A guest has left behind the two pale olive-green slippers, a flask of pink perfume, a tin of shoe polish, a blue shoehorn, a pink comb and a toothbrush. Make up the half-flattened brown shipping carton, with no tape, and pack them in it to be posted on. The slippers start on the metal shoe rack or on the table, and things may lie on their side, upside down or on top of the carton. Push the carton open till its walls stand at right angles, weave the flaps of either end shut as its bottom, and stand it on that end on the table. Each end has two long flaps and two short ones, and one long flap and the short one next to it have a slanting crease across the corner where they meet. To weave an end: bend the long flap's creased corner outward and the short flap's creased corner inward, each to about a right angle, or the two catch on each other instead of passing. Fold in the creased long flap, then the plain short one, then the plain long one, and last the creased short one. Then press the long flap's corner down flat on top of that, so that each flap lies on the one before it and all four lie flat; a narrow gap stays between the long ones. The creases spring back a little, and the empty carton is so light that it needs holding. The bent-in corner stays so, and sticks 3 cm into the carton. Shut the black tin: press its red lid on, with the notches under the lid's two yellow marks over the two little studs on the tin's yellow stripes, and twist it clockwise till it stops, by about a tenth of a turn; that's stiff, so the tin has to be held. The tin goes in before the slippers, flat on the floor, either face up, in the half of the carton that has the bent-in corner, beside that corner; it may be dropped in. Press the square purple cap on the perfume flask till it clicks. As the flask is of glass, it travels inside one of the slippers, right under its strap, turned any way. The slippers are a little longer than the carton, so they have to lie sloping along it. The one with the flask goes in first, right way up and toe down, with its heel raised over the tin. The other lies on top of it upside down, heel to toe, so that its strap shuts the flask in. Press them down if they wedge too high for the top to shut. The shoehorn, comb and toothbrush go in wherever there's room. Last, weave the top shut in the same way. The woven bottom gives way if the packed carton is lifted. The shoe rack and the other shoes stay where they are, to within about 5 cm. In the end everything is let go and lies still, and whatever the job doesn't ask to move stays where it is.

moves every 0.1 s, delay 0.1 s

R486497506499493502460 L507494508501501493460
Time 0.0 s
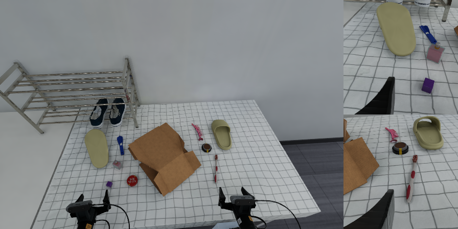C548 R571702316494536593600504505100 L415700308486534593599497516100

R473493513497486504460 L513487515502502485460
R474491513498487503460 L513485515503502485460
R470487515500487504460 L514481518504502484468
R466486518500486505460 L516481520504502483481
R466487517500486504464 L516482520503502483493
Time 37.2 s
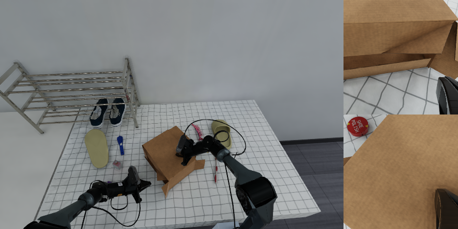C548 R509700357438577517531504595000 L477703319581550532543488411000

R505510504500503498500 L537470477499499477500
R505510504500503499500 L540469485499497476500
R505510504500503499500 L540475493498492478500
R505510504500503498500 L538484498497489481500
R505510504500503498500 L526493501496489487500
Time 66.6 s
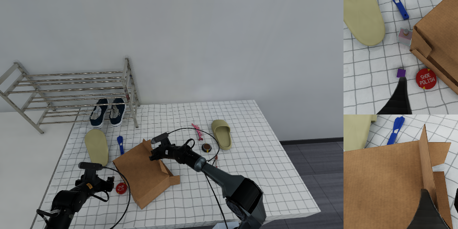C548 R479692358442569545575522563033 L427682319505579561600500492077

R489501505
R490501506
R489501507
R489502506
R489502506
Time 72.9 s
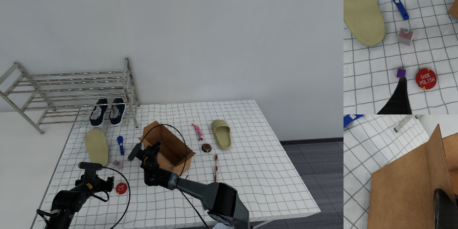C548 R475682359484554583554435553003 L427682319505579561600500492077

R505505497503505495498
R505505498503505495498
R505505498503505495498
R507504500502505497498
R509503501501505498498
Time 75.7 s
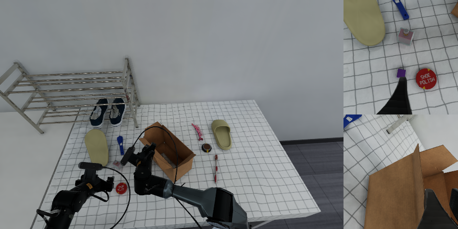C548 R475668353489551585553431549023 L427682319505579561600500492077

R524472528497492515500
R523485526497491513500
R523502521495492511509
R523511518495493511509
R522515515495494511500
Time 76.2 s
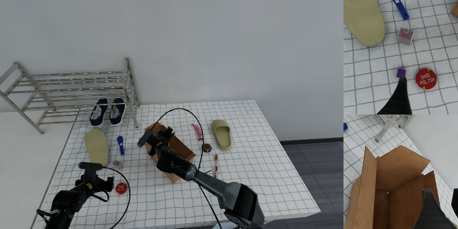C548 R489663366476553581560442555031 L427682319505579561600500492077

R514511510497495510500
R512507506498496509500
R510503503499496509500
R510502502499497509500
R508501502499497509500
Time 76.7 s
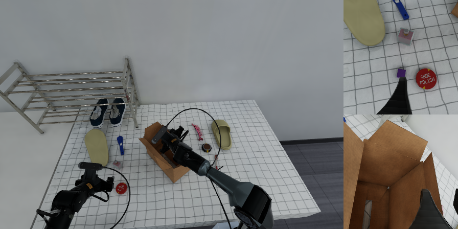C548 R498670370471555578564450559031 L427682319505579561600500492077

R505500501500497508500
R503498501500497507500
R501497500500498507500
R500497500501498506500
R500497500501498506500
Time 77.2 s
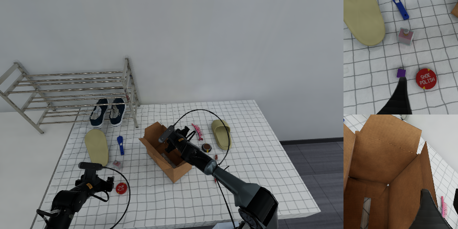C548 R502672371468555577566454560031 L427682319505579561600500492077

R501497500501498507500
R499495500501498506500
R496494499501498505500
R494493499501498505500
R493493498501498504500
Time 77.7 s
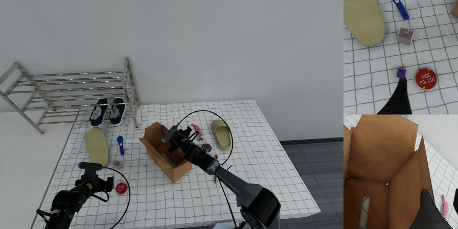C548 R504673372467555577567456560031 L427682319505579561600500492077

R493493498501498504500
R493493498501498504500
R494494498501498504500
R496495499
R498498500
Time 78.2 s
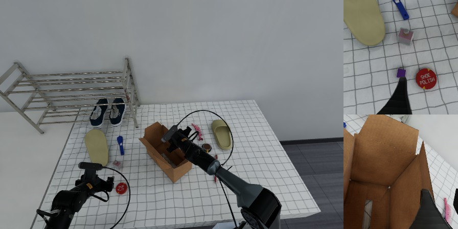C548 R503671372463553577567458561031 L427682319505579561600500492077

hold
hold
hold
R500508507
R500514513
R499517516
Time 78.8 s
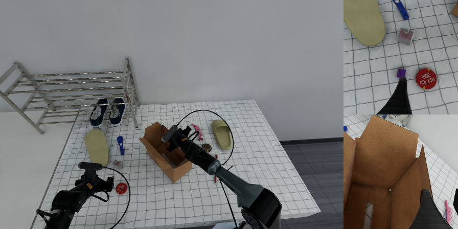C548 R502672373462552577568459561031 L427682319505579561600500492077

R499515512
R500513510
R499511509
R499512509
R499512509
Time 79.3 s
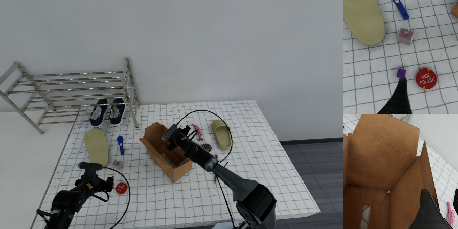C548 R502676377463552577568459561031 L427682319505579561600500492077

R499511508
R500510508
R500509508
R500508507
R499506505500500499468
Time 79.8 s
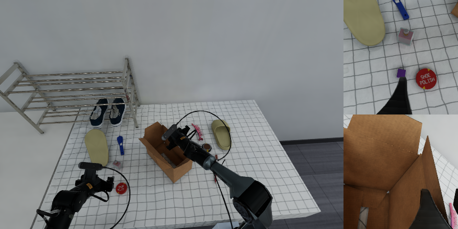C548 R502679379463553576567459561031 L427682319505579561600500492077

R499503503500500499468
R499502502500500499483
R499501502
R499501502
R499501502
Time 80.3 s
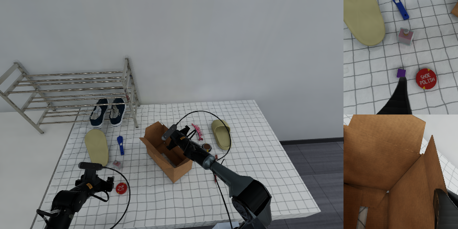C548 R502680380463553576567458561003 L427682319505579561600500492077

R499501502
hold
hold
hold
hold
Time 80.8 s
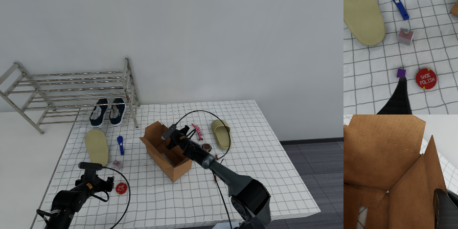C548 R502680380463553577567458561003 L427682319505579561600500492077

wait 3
R504504500496500505498
R507507501491500510498
R508506502487500515498
R507504501485499518498
R505504501483499519498
R504504501482499519498
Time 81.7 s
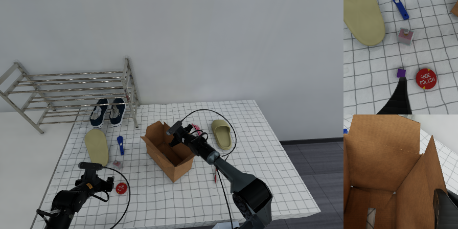C548 R504680382453556568572480566003 L427682319505579561600500492077

R504503501482499519498
R504504501482499519498
R504504501482499520498
R504504501482499520498
R504505501482499520498
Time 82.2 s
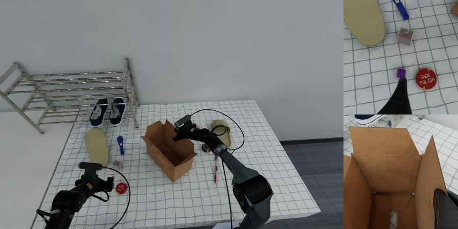C548 R506680384439556556573514567003 L427682319505579561600500492077

R503505501482499520498
R503505501483498520498
R503505501483498520498
R503505501483498520498
R502505501483498519498
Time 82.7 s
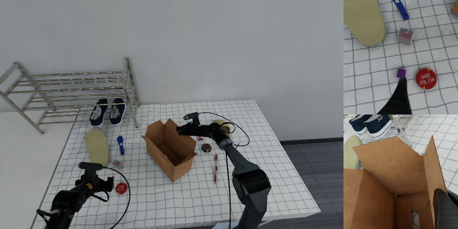C548 R509681386425550544566547559003 L427682319505579561600500492077

R502505500483499519498
R502505500482499520498
R501504499487499514498
R500503498492499508498
R499502498496500504498
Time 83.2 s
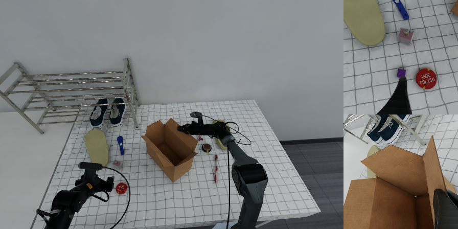C548 R509683387416541535554568550003 L427682319505579561600500492077

R499502497497500502498
R499502497497500502498
R500502498
R500502498
R500502498
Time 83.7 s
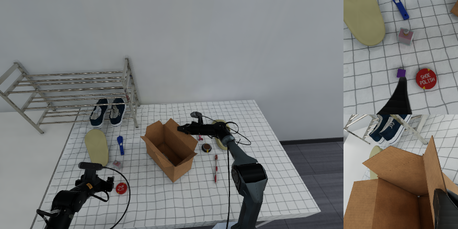C548 R509683386415540534553570548003 L427682319505579561600500492077

R501501499
hold
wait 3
R500500499500500500522 L502510504495505503500
R500498498500500500522 L503521507490510507500
R500496499501499500514 L503528507487514510500
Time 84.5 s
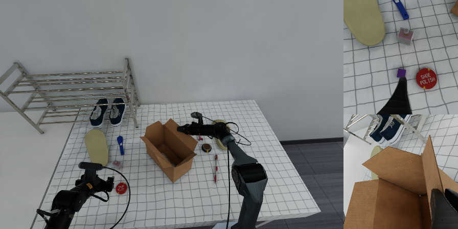C548 R509684386415541533552572545022 L427684320505581559599502488077

R500491500 L504532508485515510500
R511481500503500499500 L505529506486514508500
R523472500504500498500 L505526504487513507500
R532464500505500498500 L504522504489512506500
R532461492507501495500 L504521503489511505500
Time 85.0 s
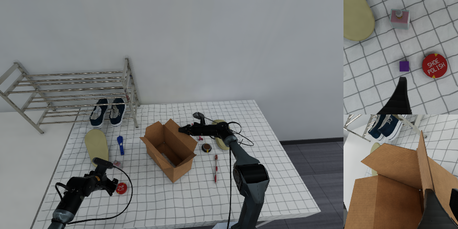C548 R515681385415543532553572544023 L429696322504591541595509469077

R530463482508501492500 L503521502489511505500
R526467476508501489500 L503521501489511505500
R525474471507502488500 L503521500490512504500
R525480469506503487500 L503521500489512504500
R526482467506504486500 L503522499489512504500
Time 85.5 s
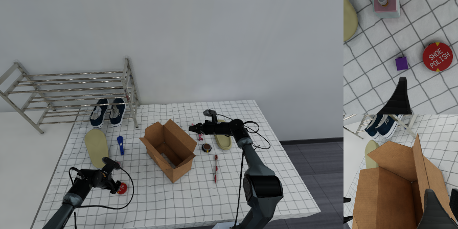C548 R527671375422551537563562547023 L429705322503597525588509453077

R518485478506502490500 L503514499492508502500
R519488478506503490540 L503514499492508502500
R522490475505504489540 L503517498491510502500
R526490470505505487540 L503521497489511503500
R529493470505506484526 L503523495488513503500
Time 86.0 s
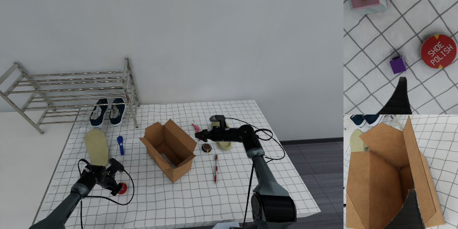C548 R537668364433561542574550546070 L430713322502599513581506441077

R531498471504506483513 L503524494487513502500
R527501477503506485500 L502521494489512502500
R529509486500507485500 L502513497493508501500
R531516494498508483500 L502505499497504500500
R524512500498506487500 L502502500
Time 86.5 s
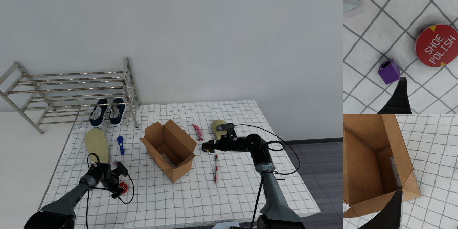C548 R549672354451575545586533539083 L431720320501600501572500431077

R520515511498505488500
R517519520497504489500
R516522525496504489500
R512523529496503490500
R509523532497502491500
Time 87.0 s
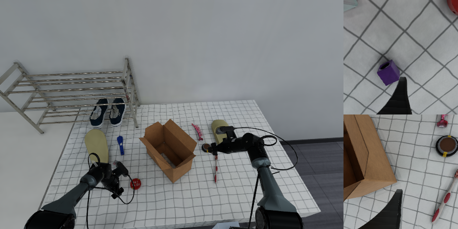C548 R557685357466587537592524530083 L431720320500600500572500430077

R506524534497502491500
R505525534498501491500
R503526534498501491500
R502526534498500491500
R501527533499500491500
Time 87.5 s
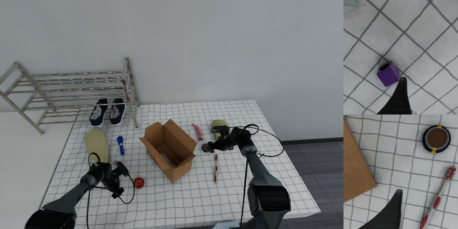C548 R559700365477594525595516525083 L431720320501600500572499430077

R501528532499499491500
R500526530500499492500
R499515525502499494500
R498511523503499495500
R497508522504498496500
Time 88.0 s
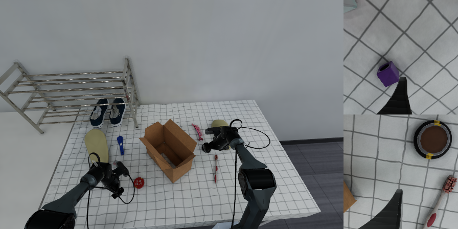C548 R560714371487598517597509524083 L431720320501600500572499430077

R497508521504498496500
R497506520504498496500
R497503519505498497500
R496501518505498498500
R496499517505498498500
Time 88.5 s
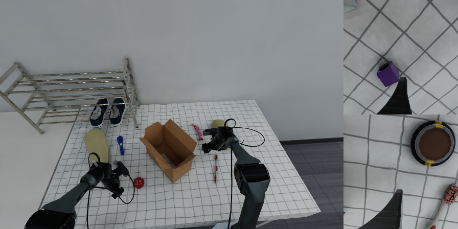C548 R560720373491599514597505524083 L431720320501600500572499430077

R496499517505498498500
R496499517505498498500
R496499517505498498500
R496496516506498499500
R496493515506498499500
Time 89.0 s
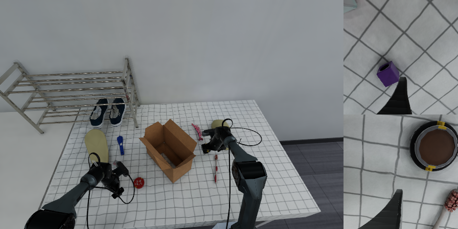C548 R560723374494599512597503524083 L431720320501600500572499430077

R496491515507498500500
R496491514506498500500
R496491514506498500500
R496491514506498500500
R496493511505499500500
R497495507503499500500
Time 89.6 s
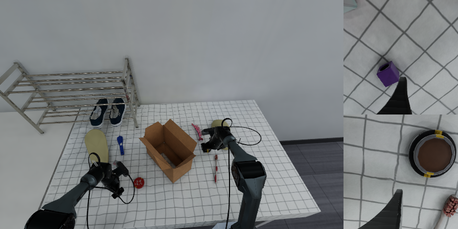C548 R559722377493599516597503525083 L431720320501600500572499430077

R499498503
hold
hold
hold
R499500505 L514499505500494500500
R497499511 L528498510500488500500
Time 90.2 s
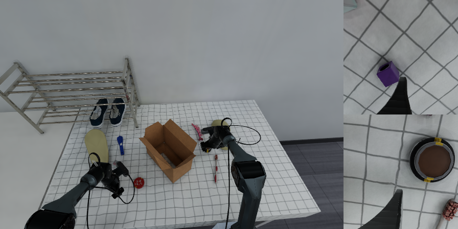C548 R559721379493598517597502525083 L432720321501600500571499430077

R497500509 L536498511500483500500
R498500502 L534499509500483500500
R500501496 L529500505499485500500
R500501495 L517500502499490501500
R500501496 L513500500499492501500
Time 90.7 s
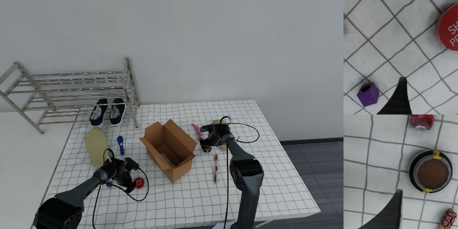C548 R558721382493598519597502526083 L445720326502600501583499445077

R500501496 L512500499499493501500
R500501497 L512500499499494501500
R500501498 L510500499499494501500
L508499499499495501500
L507499499499495501500
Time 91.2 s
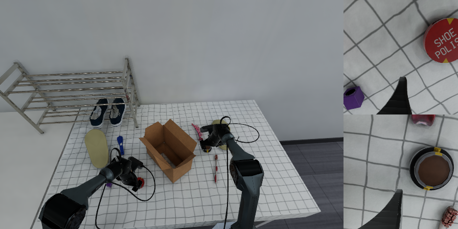C548 R558721381493598517597502526083 L451720326501600501587499451077

L507499500500496501500
L507500499500496501500
L506500499500496501500
L502500500
hold
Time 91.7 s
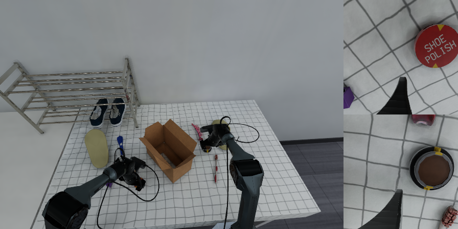C548 R558721381493598517597502526083 L454720326501600501590499456077

hold
hold
hold
R498507507 L503506507
R497512512 L507511512
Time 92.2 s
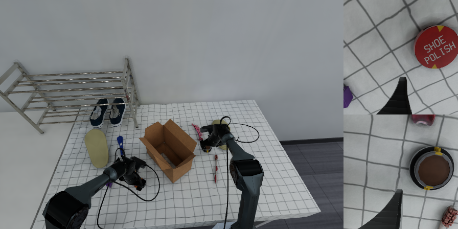C548 R558722382493598517597502526083 L454720326501600500590499457077

R496514515 L509514515
R497513514 L508513515
R497509513 L508510514
R498508509 L506509511
R499507507 L504509508
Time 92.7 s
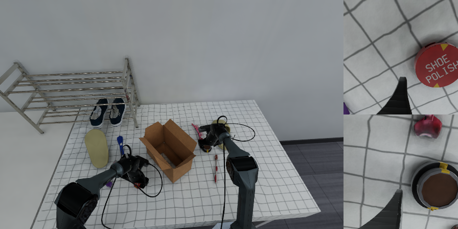C548 R557727386493599515597502526083 L457726330500600498590499457077

R500507505 L503509506
R500507506 L502509506
R500507506 L502509505
R500507505 L502508504
R500505504 L501505503
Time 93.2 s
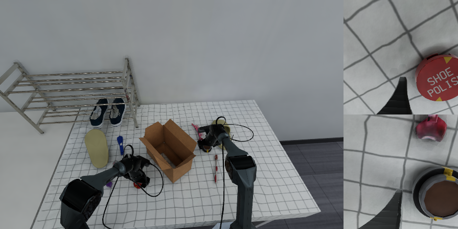C548 R557730387493599515597502526083 L457729332500600499590499457077

R500502503 L500503502
R500501502 L500502501
R500501502 L500502501
R500501502 L500502501
R500501502
hold
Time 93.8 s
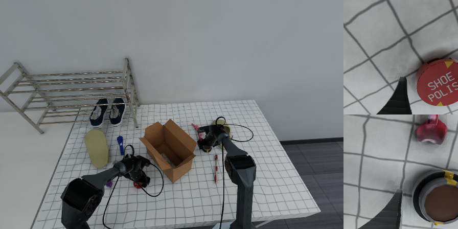C548 R556731387493598516597502526083 L458729333500600500590499457077

hold
hold
hold
hold
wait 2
R500501499500500500460 L500500500500500500460
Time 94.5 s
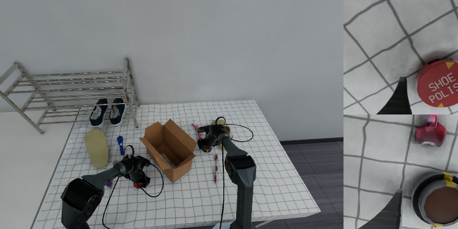C548 R556731388493598517597502526083 L457730333500600500590500457077

R500500500500500500460 L500500500500500500460
R500500500500500500460 L500500500500500500460
R500499500500500500460 L500500500500500500460
R500499500501500500460 L500500500500500500460
R500500500500500500460 L500500500500500500460
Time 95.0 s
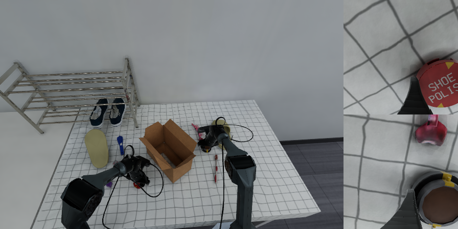C548 R556731387493598517597502526060 L457730333500600500590500457056

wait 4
R500481494 L498480499501499499490
R501462488 L496460498503499498490
R502454470498500499490 L490446494508498496490
R503454455497499499490 L485441490512497494490
R504466450496499499490 L481451487513496493490
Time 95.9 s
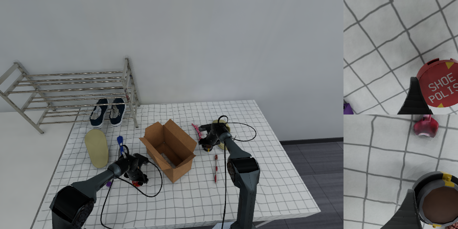C548 R557720381494598516596502526060 L456716332505600509590500457056

R504476452496500499490 L480461483512496494490
R503481455496500499490 L481468483511496494490
R503484455496500499490 L482472482511497494490
R504486455497499500490 L482475482512497495490
R504487454497500500490 L483476482512497495490
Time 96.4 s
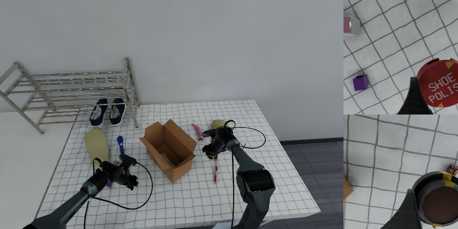C548 R559712362495599512596502527060 L448702324511596526592499462056

R504490454497500500490 L484478483513497494490
R504491454497499500490 L484480484514496494490
R504493453496499500490 L485482484514496494490
R502495468 L490487491510498496490
R501497467 L495492497506499497490
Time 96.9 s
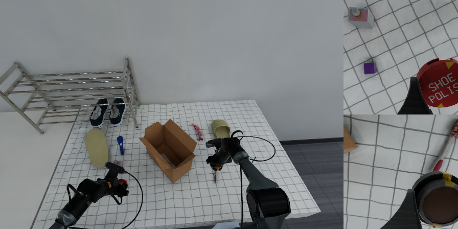C548 R562708345495600509596502527060 L442696316516590541594499466056

R500498463498499499490 L499495501503499499490
R500499456497500499490 L501496501
R500498470 L501496501
R498500469 L501496502
R496502464497501500490 L501496501
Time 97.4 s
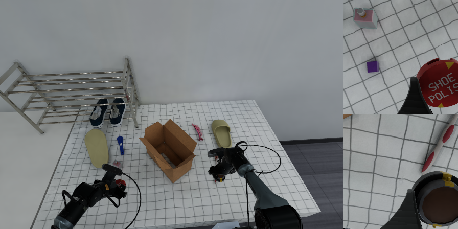C548 R562708332496600507596502527060 L442695316515589543594500466056

R494504457497501499490 L501497501
R496503469 L501498501
R492503470498502499490 L500498501
R487504467498503499490
R483506461498504498490
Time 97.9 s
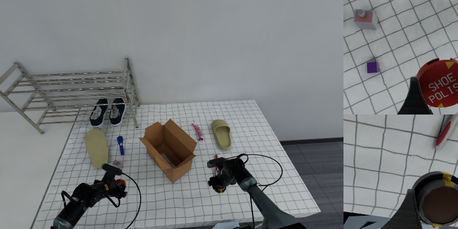C548 R559710318497600505596501527060 L442695316516589544594500467056

R477505462498506498490
R472503466499507498490
R469502469500508498490
R480501479500507499490
R479499482501507499490
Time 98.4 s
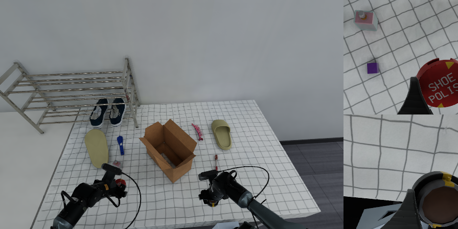C548 R547711305499600505598499520060 L442694316516588544594500467056

R474498481502506499490
R467497478503507499490
R463496484503508500490
R459494491504507501490
R456493495504505501490
